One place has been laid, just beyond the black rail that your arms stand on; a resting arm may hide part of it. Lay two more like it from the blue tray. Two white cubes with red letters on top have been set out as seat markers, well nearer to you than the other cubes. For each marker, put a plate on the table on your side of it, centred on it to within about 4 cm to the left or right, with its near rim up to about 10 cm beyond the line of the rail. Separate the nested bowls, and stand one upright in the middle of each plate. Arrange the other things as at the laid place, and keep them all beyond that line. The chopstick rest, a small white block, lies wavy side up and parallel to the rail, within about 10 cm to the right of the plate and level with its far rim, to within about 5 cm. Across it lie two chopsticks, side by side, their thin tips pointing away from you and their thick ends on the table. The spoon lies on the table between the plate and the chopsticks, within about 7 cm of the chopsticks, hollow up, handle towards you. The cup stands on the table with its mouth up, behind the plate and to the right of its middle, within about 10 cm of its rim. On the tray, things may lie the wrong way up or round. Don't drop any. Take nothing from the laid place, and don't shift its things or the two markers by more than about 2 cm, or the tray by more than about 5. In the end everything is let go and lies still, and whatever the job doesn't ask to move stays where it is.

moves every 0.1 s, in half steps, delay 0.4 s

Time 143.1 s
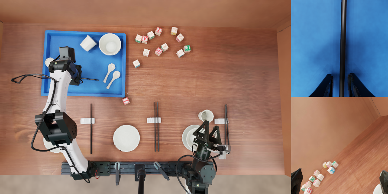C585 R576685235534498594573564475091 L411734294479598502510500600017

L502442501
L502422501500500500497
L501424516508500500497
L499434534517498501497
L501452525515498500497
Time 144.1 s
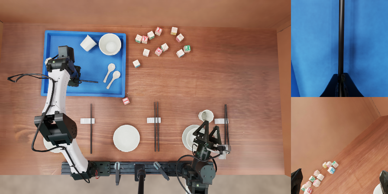C585 R576685235534498594573564475091 L412730291480598496510506599004

L499472511508498500497
L500476506506500500497
L500482506
L501488502
hold
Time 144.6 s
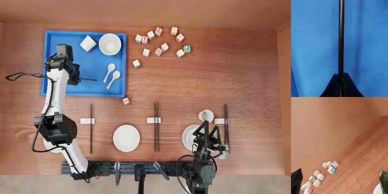C585 R576685235534498594573564475091 L412728293480598499510503599004

hold
hold
hold
L509502472496512499497
L516502447494524500497
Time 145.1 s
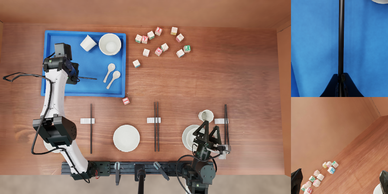C585 R576685235534498594573564475091 L412725294480598502510500599004

L522500425492538500497
L528500417494548500497
L530506410492556500497
L533512407492560500497
L533518407491562498497
L533520405489562499497
L531522406489562499497
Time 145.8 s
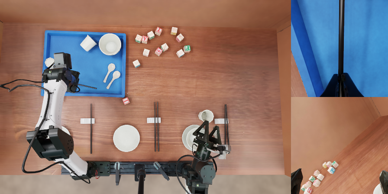C585 R576685235534498594573564475091 L413722283480598506525499597004

L531522407492562500497
L531522407492564500497
L531524406492564500497
L529526406492564500497
L528528404492562500497
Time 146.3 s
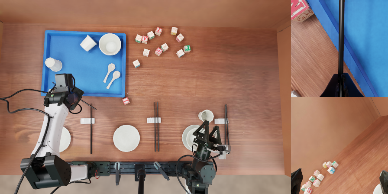C585 R576685235534498594573564475091 L417720265483598513555499584004

L522526433491546498497
L520526434491546498497
L522530427491550498497
L527534409491556498497
L527534409494558500497
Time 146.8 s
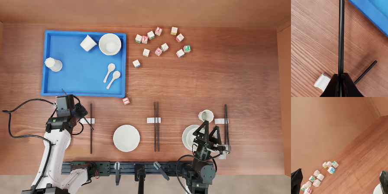C585 R576685235534498594573564475091 L422720248487597519580499560004

L525540409493560498497
L525546409491560498497
L521542436491544498497
L520552446489540497497
L519560451487536498497
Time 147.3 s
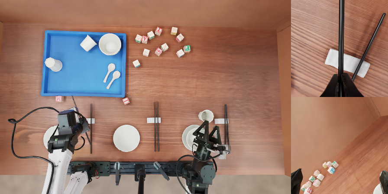C585 R576685235534498594573564475091 L425721234492597524594499534004

L518558453487532498497
L516554464489524497497
L515550475489516497497
L515552473486512496497
L514548471486510496497
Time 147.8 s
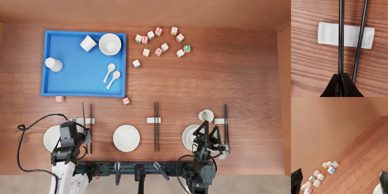C585 R576685235534498594573564475091 L428727224498597524600500510004

L512538478488508495497
L508528485493506496497
L508522491495504497497
L508520493495504497497
L507520494495504497497
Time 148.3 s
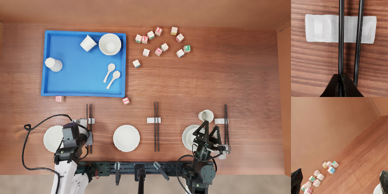C585 R576685235534498594573564475091 L429732223499597524600500503004

L506520492495502497497
L507520488493502498497
L506522486491502498497
L508522485491504496497
L508522485491504496497
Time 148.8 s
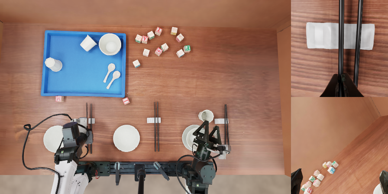C585 R576685235534498594573564475091 L429731225499596527600500503004

L506522486491504498497
L506520486493502498497
L506516486493502498497
L505510490
L503504497
L503504497
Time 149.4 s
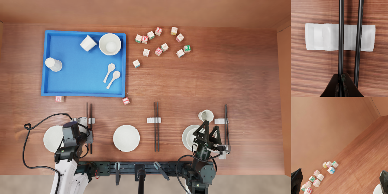C585 R576685235534498594573564475091 L429732225499596526600500503004

L503504497
L503504497
L503504497
L503504497
L503504497
L503504497
L503504497
L503504497
L503504497499502498514
L503504497499502498507
L503502497
hold
L497496503
L497496503
